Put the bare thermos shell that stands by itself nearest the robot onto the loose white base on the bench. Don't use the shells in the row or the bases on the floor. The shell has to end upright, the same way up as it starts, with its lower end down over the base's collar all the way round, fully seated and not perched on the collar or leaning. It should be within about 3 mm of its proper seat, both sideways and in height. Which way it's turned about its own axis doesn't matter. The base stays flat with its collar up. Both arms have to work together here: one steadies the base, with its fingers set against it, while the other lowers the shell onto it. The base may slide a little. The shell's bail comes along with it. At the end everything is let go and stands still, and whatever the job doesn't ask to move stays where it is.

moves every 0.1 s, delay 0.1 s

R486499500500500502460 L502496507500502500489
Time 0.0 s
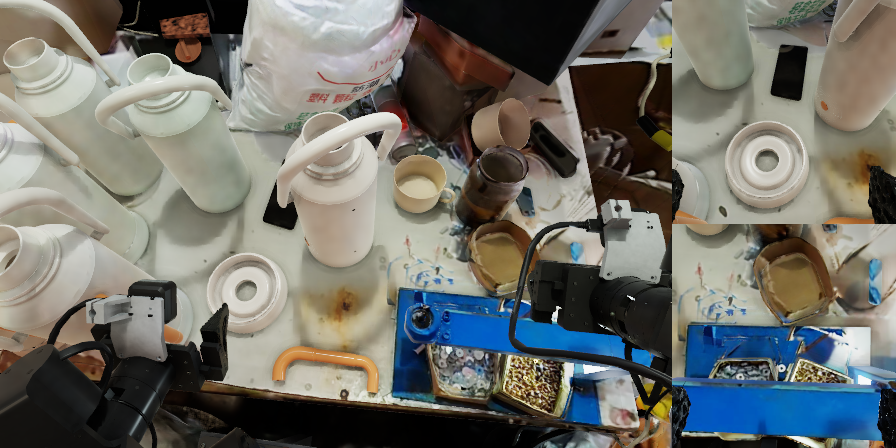C564 R563622284504588547599502488094 L444621280509555583599499490094

R472498499499499505460 L504491513501503499489
R460499498499499507460 L506487520502507498494
R456499496498500508460 L504481525505508498500
R456499492497502509460 L504475527507509499500
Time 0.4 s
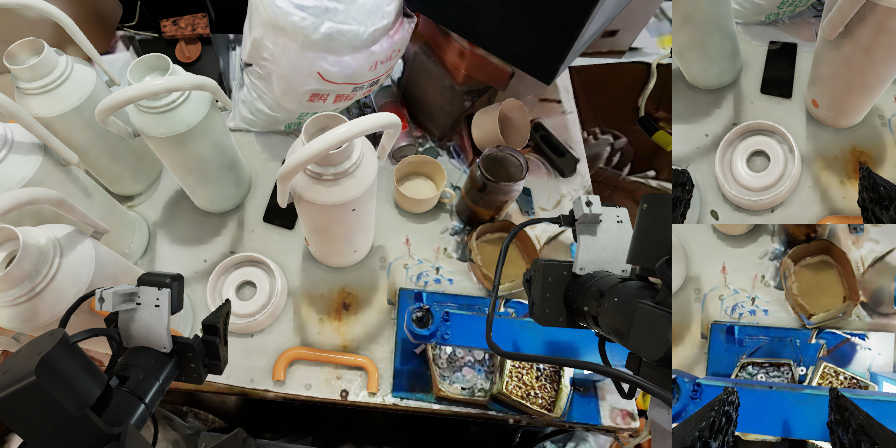C564 R552622286496588547600507494026 L446621283515557581599497485084

R471499491498504506474 L505476520508508499500
R473501489497505506491 L509473521509511498500
R470502489497505506500 L511472523509513497500
R460504489497503507500 L514470528510516497500
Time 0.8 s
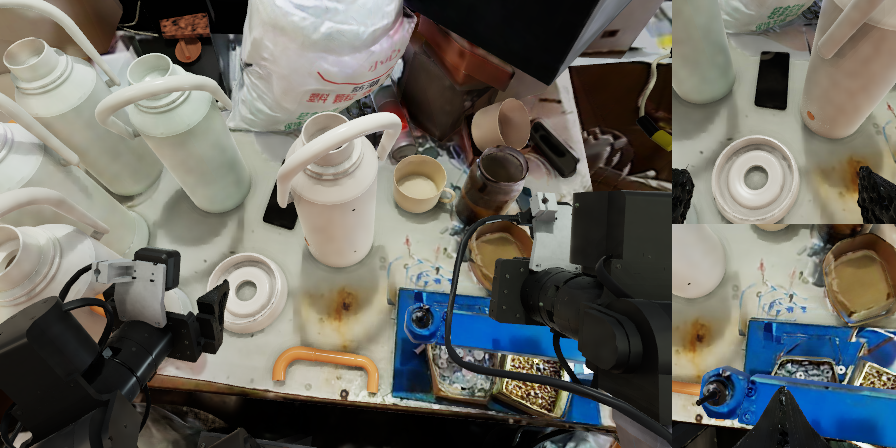C564 R540622286489589545599514495000 L446618289521555581597494478084

R473502489498503505500 L512476522509514498500
R475502491499505505500 L513476521510514499500
R472502494500505506500 L514474522510515499500
R462503495501503507500 L517470526511518499500
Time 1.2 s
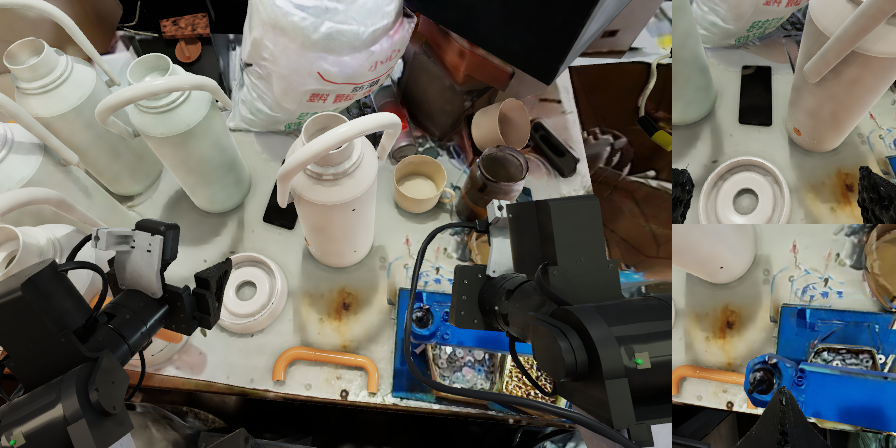C564 R528625284484590540598520495000 L448616297532553578594491468084

R474500498502504506500 L514473520511514499500
R475500501503505506500 L514475520511515499500
R472501502503505507500 L515477521510515498500
R462504501503503508500 L517474525511518498500
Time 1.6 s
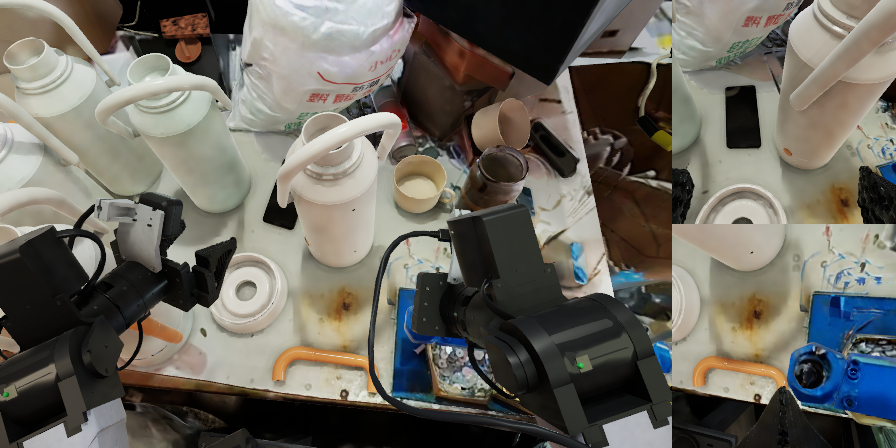C564 R518628282478590538597525495000 L450613303542549576590490457084

R473501502503503506500 L514477519510514498500
R473502505504504507500 L514478519510515498500
R470504506503504508500 L516476520510516498500
R461509504502502508500 L518474525511518498500
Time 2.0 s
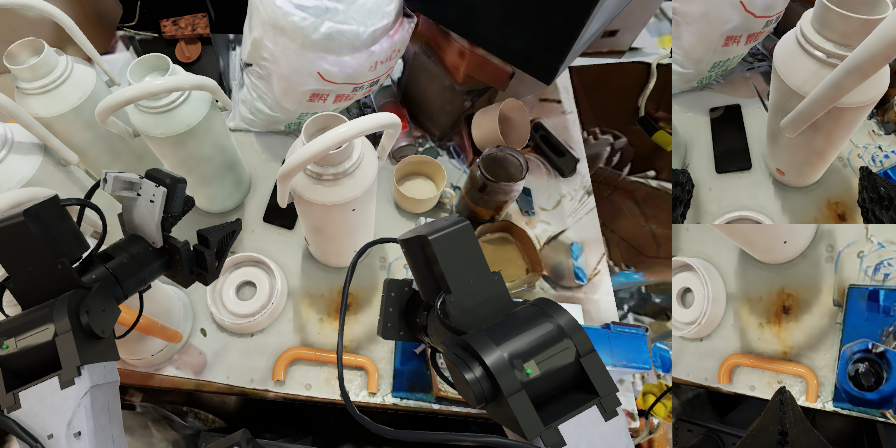C564 R507631281473589537595531495000 L453610310551545573584489447084

R471504505503503507500 L515480519509515498500
R471507508502503507500 L516481517509515497500
R468512509502503508500 L517479519509516497500
R459516508501502508500 L519478524510518497500
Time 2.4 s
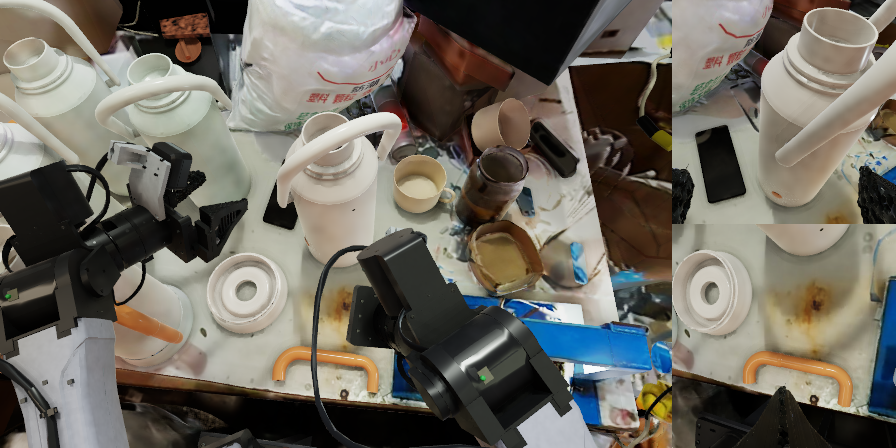C564 R498634281467587537593537496000 L456608317561541568577489438084

R469511508501502507500 L515482518509515497500
R468510510502502508500 L515484516508515497500
R466512509502502509500 L517483517509516496500
R458518507501501510500 L520481522509518496500
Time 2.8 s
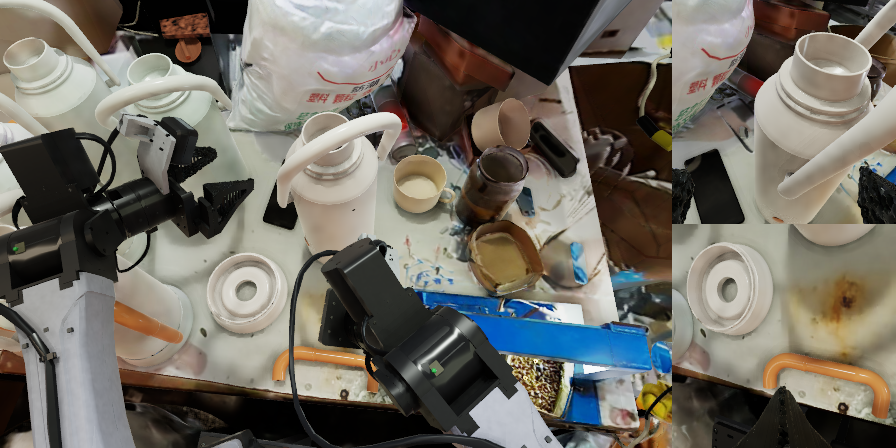C564 R488639281462585536590542496000 L458605324569537563569491429084

R467513507501501508500 L517487514507514496500
R467513508501501509500 L517488514506514496500
R465513509501501510500 L519487514507516496500
R458520507501500511500 L522485520507518495500
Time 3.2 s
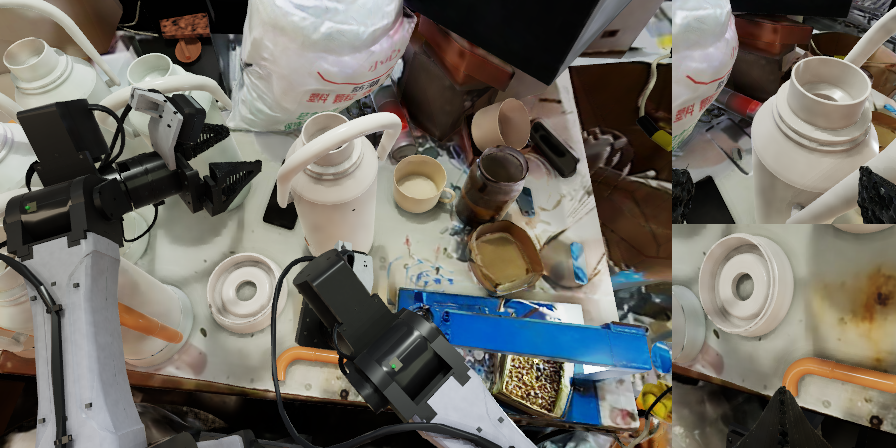C564 R479646282458583536588547495000 L462603331576532556561494421084

R467515506500500509500 L518492513504515495500
R467515506501499510500 L519495510502515494500
R465515508501499512500 L521494509503516494500
R460524507500498512500 L525491514504518494500
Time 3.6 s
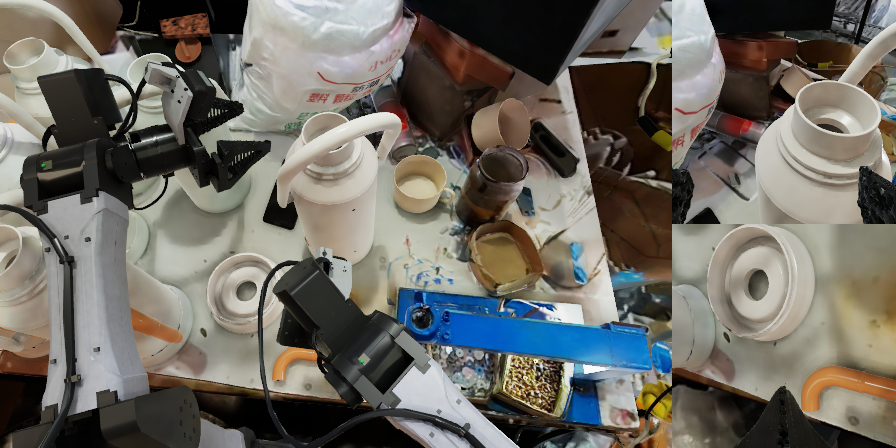C564 R471653284453581535585552495000 L466601337583528548551497414084

R468518505500498510500 L520496508502514495500
R470516506501499510500 L518499504500513495500
R472512507502499511500 L516498499499511495500
R472516507501498511500 L517495500501511494500
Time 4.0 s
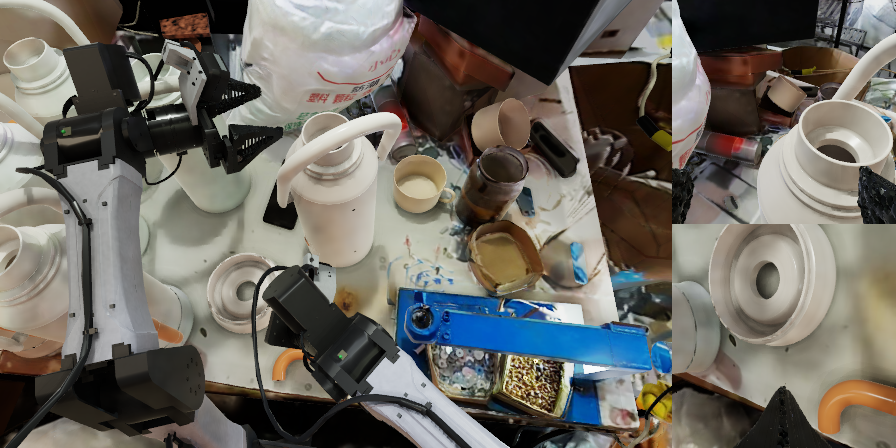C564 R464661285448578534582557495000 L470601342588526540542500409084

R474518505500498509500 L517499499500510494500
R477513504500498509500 L515500499499509495500
R480504503501498508500 L511499500499508495500
R483503503501498507500 L510499500499507496500
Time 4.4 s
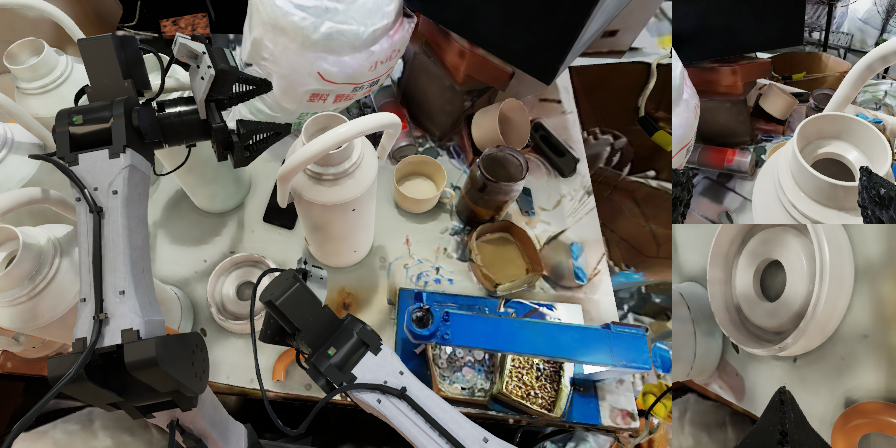C564 R460668286445576533580560494000 L474601343590524536537501407084

R485504502501498505500 L509500497498507495500
R487507501500498504500 L510500497498507495500
R488509500500498503500 L510500497498507495500
R489508500500499503500 L510500497498507496500
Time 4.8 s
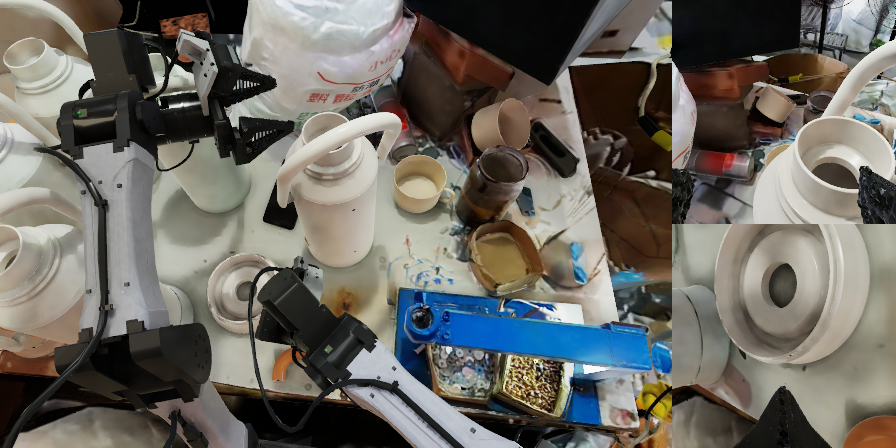C564 R458669288443575534578562495000 L475601343591523534534501406084

R489509500 L510500497498506496500
R490507499 L509500497498506496500
R491504499 L508501496497505495500
R492502499 L507500496498505495500
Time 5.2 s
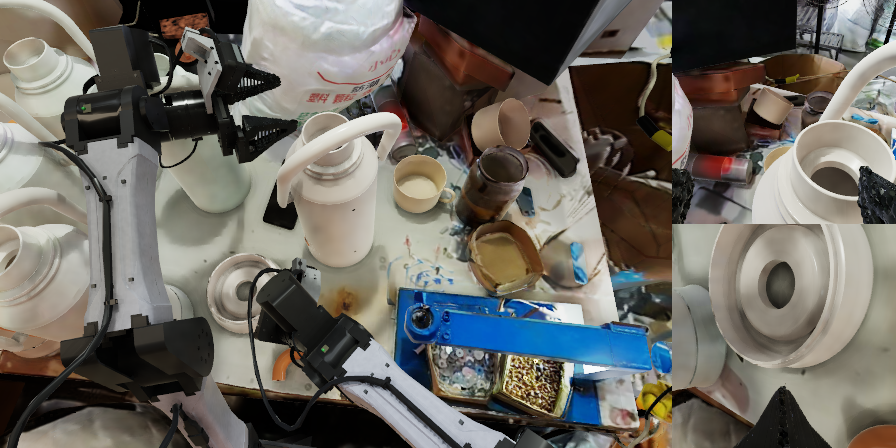C564 R457671288442575533578562495000 L476600343592523532533502406084

R493501499 L506501497498505496500
R494501499 L506501497498505496500
R494502499 L506501497497504496500
R495502499 L505501497497503496500
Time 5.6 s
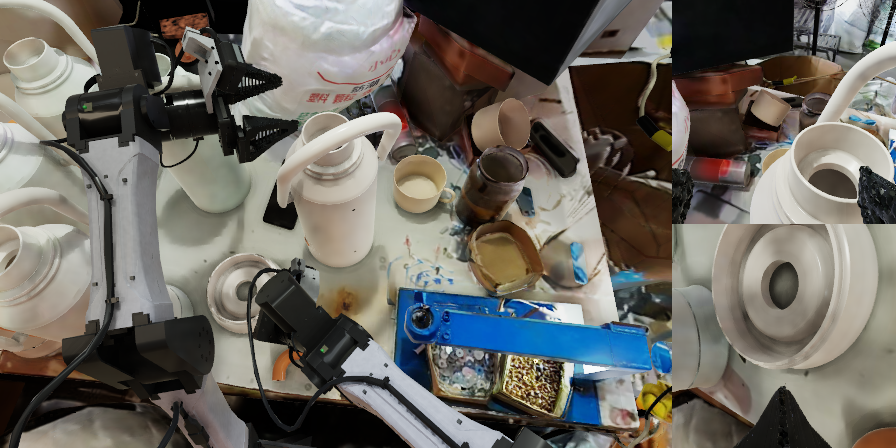C564 R456671288442574534577563495000 L477600343593522530531501405084

R497501499 L503500498498502497500
R498500499 L501501499
L500502500
L500503501
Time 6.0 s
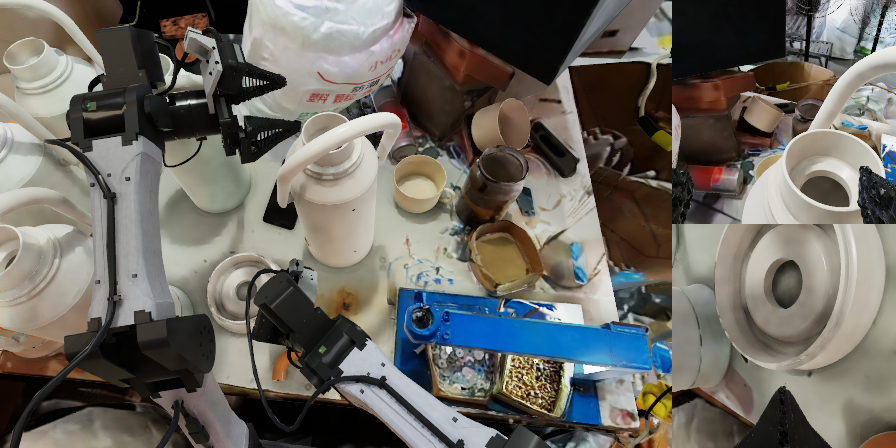C564 R455672288441573533577564496000 L478600342594520528529500404084

L500504501
L499503501
hold
L500498501
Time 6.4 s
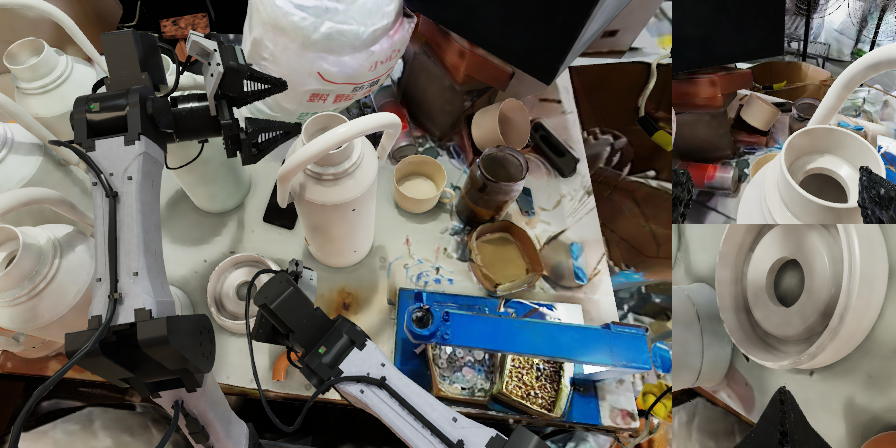C564 R455672288441573533577564496000 L478601343594520528529497404084

L500498500
L500498500
hold
L500498499
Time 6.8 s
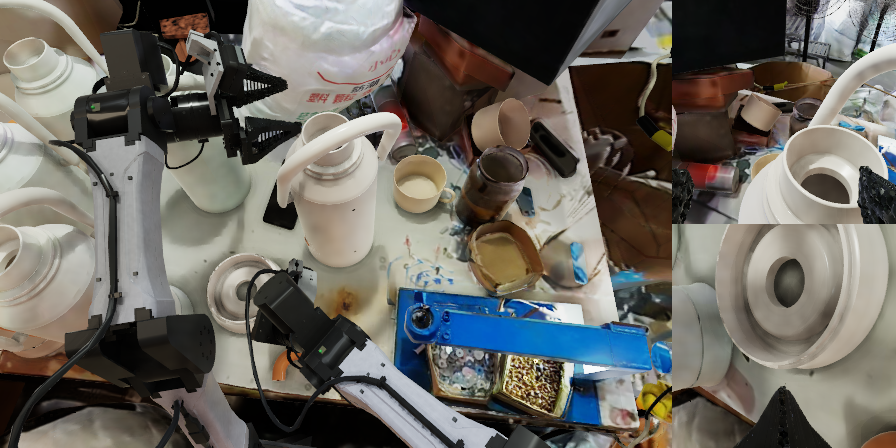C564 R455672288441573533577564496000 L478601343594520528529497404084

L500498499
L500498499
L500498499
L500498499
L500498499
L500498499
L500498499
R499505500 L509498498500502501500
R498511501 L518498496499504501500
R497517501 L528498495500506501500
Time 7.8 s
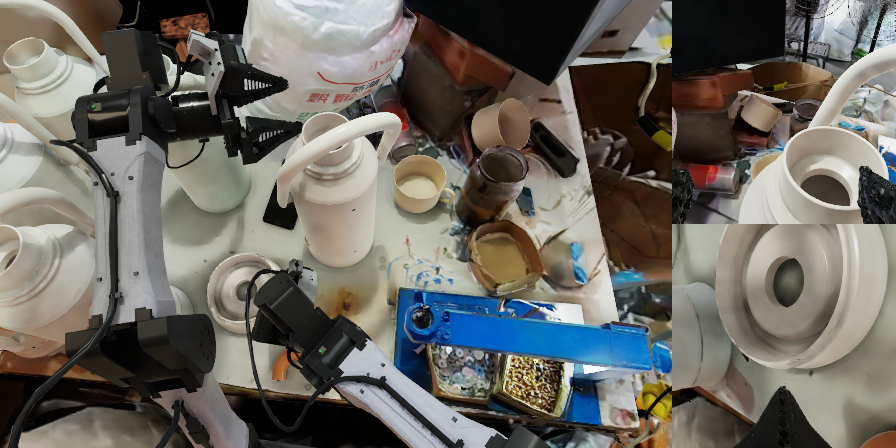C564 R455673287441574533577564496000 L480600342594520526527498404084

R495520503 L532500496499507502500
R494519504 L531503497500507502500
R493516505 L530505499501507502500
R494515505502500502500 L526517500500507502500
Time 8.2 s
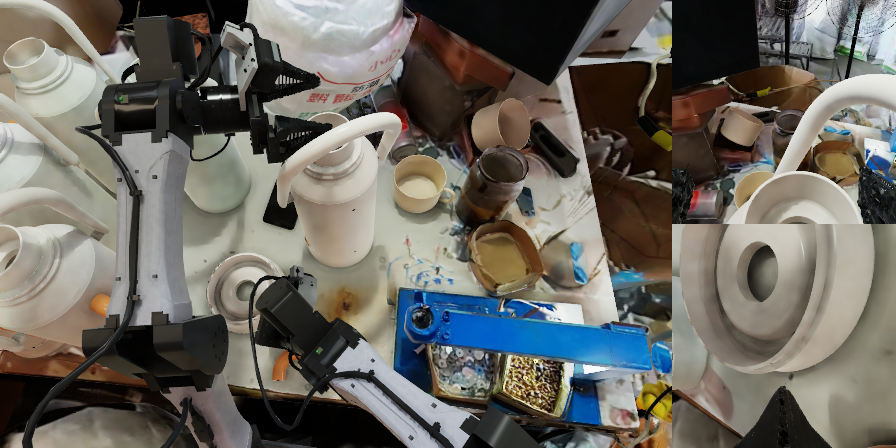C564 R455681287442575531578562495000 L491598339596520518518501402084

R494514506503500502500 L522523501501507502500
R495508506503500502500 L513522504501505502500
R495506505503500502500 L506529507
R495504505503500502500 L501532508
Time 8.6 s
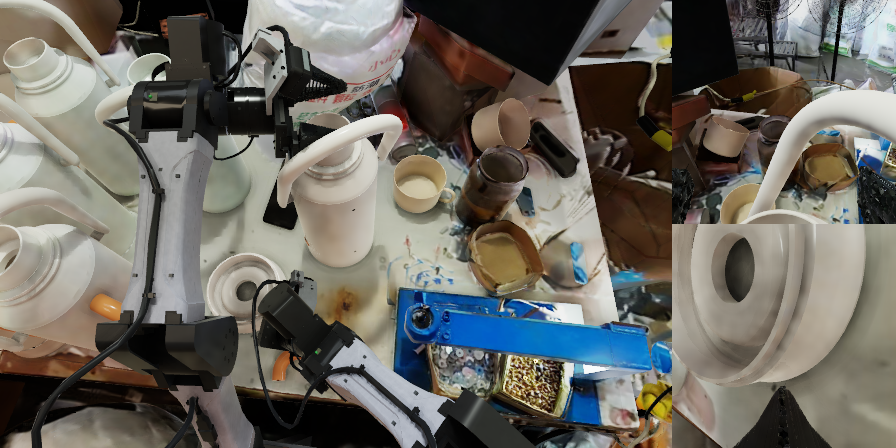C564 R454686287442575531578562495000 L497600337597520512511504401084

R496505504 L500532507
R497506504 L500520504
R498505504 L500508501504500500500
R498503504 L499502499505500501500
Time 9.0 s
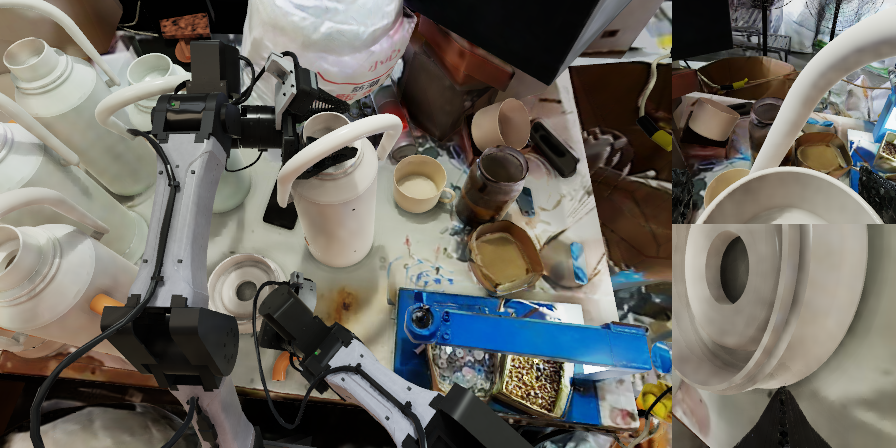C564 R454688288441575532578563496000 L498611339597521509511495401084

R498503503 L499500498505500501500
R498503503 L499502498504500501500
R499504503 L498505497502500501500
R499503503 L498503497
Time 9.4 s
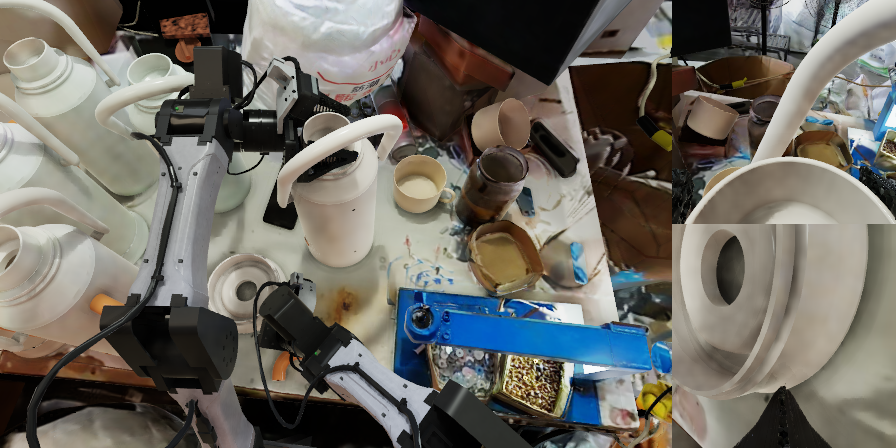C564 R453689288441574532577563496000 L498613338597521509510495401084

R499501503 L498499497503499501500
R499500503 L498499497503499501500
R499499503 L498499498
R499499503
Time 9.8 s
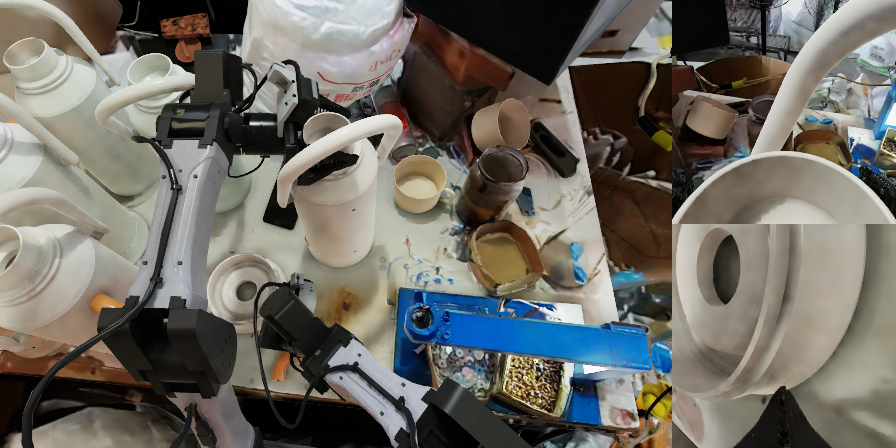C564 R453689288441574532577563496000 L498613338597521509510497401083

R499500503
R500500502
hold
hold
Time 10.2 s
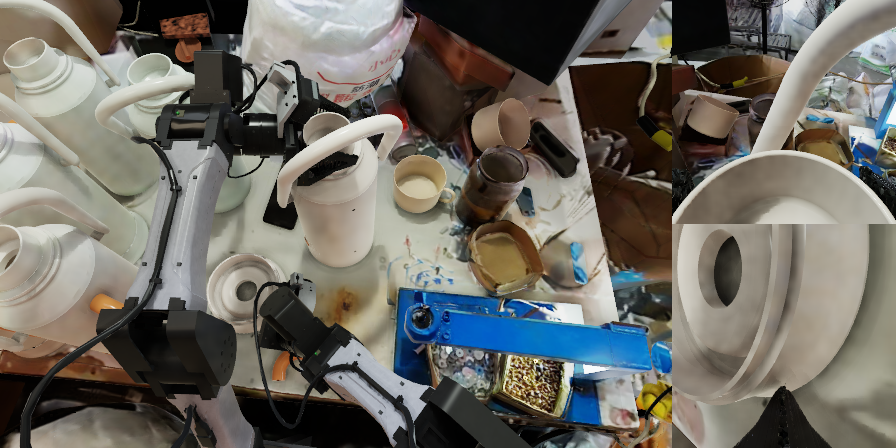C564 R453690288441574532577564496000 L498613338597522510511497401083

hold
hold
hold
L501499499501501500460
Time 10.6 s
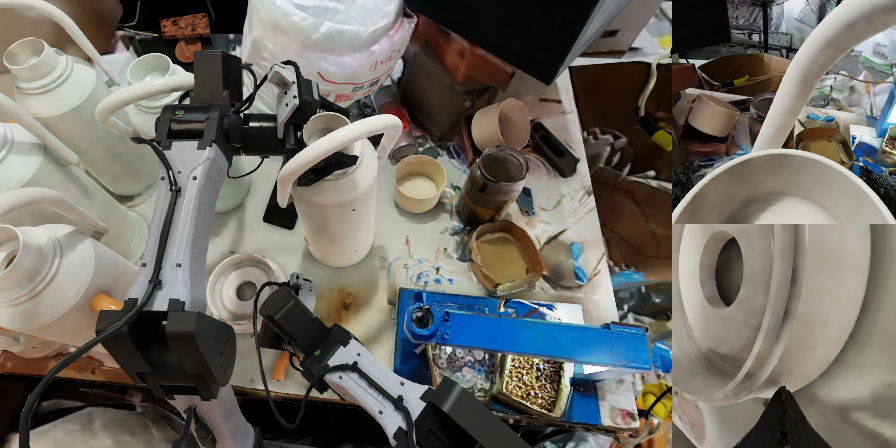C564 R453690288441574532577564496000 L498613338597522510511497401083

L501499499501501500460
L500500500500500500460
L500499500500500499460
L500500500500500499460
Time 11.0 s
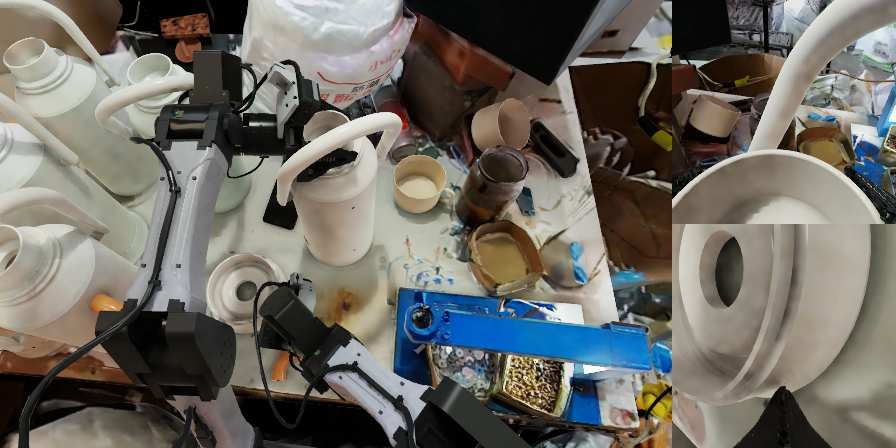C564 R453690288441574532577564496000 L498613338597522510511498401069

R500499501 L500492501498498499490
L499485504497496500490
R499499501 L494472507497492500490
R499499502 L489459509498488499490
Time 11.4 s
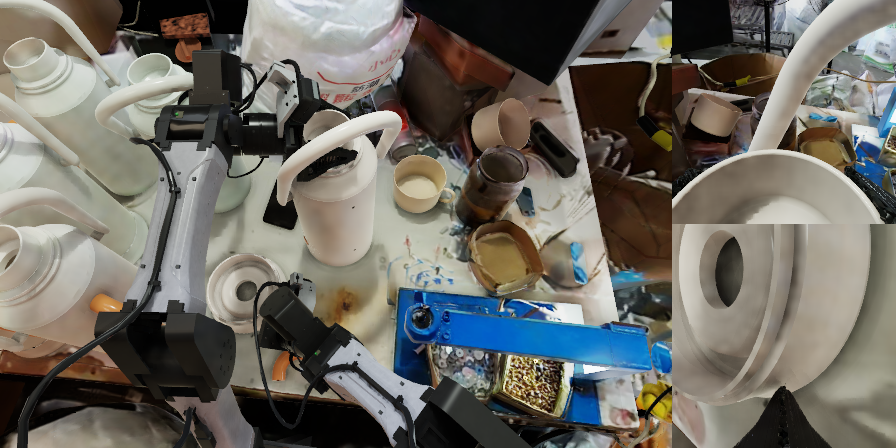C564 R453690288441574532577564496000 L497612339596524512514496401069

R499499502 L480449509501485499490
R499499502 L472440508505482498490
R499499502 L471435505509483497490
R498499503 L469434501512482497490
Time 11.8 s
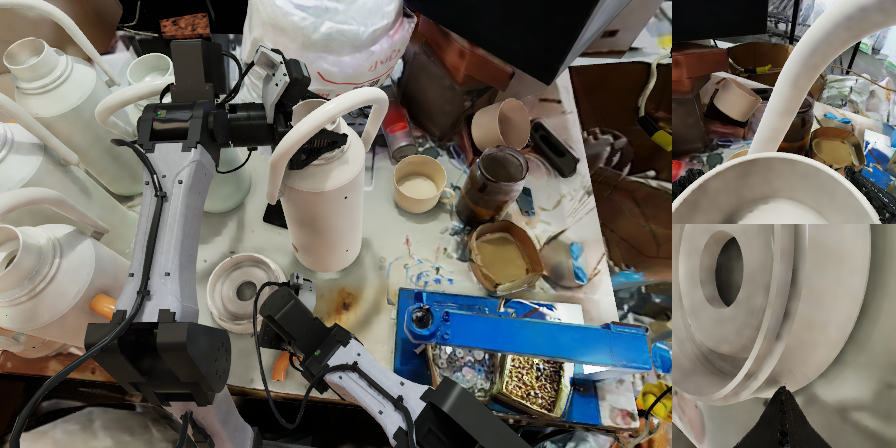C564 R453690288441574532577564496000 L490605342593525527529492405068

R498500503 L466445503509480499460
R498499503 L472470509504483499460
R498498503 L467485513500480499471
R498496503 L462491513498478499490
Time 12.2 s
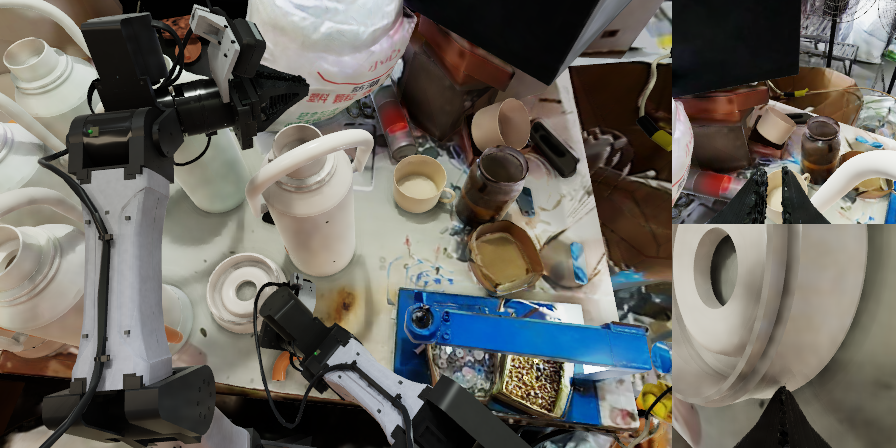C564 R453690288441574532577563496000 L482589340588521543544501410000

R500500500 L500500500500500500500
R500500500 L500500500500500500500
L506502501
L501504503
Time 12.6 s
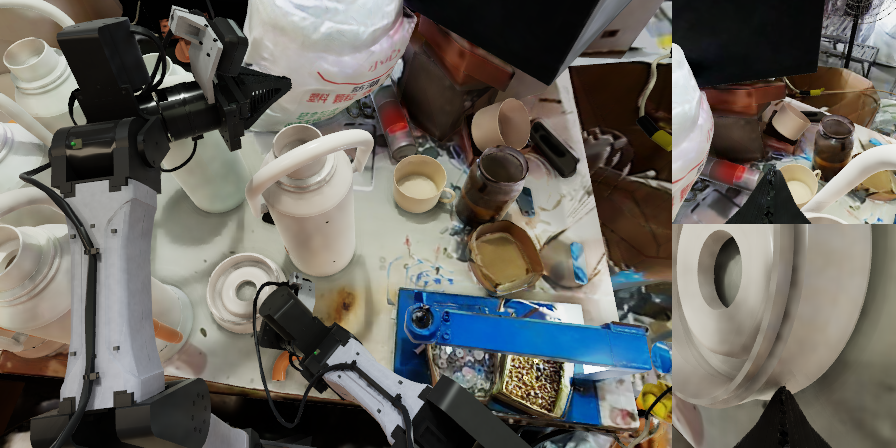C564 R453690288441574532577564497000 L479589340585521548549500413000

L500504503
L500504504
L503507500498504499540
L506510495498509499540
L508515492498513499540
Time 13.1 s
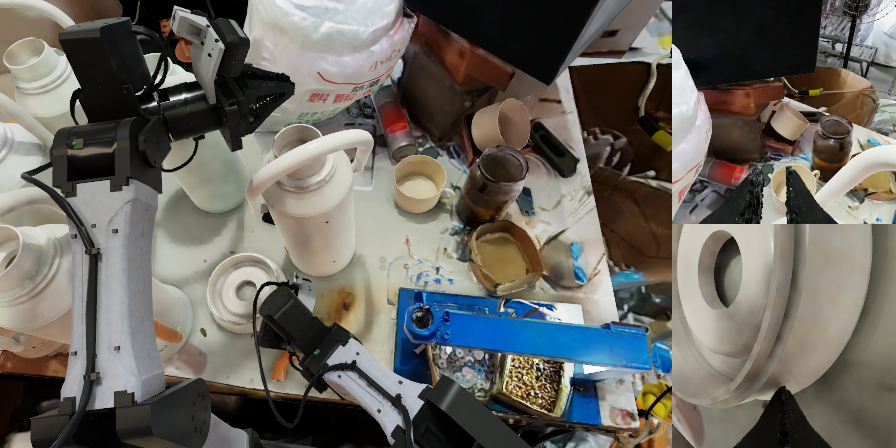C564 R453690288441574532577564497000 L480589339586521546547500412038

L509519492497516498540
R501502499 L509522495497517498536
R502502499 L509526496496518498518
R502502499 L510526495496517498500
